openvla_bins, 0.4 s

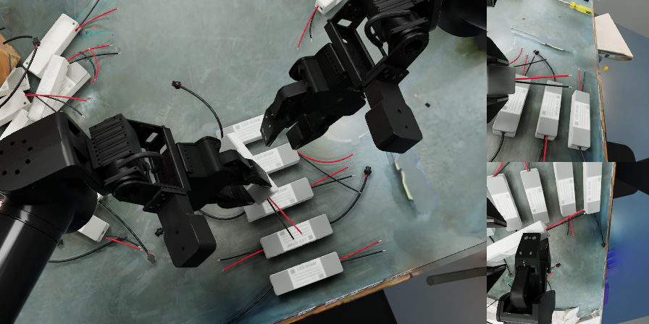R 50 -35 834, -52 58 63, -80 -8 -59, 38. L 13 33 881, 72 17 68, -62 61 50, 31. Camera 975, 0 -20 -98

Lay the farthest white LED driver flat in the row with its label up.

142 150 124 124 167 173 111 129 100 134 101 109 82 0
